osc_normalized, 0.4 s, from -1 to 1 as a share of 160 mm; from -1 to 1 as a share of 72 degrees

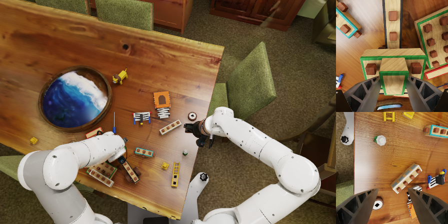R 435 -160 171, 19 32 -93, 17 92 36, 44. L 384 227 127, 23 16 -96, -58 82 0, 31. Camera 55 -39 1285, 41 -1 -91, -4 -100 -1

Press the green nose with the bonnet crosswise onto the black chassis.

[0.000, 0.000, 0.000, 0.000, 0.000, 0.000, -0.08, -0.004, 0.003, -0.033, 0.000, 0.000, 0.000, 0.55]
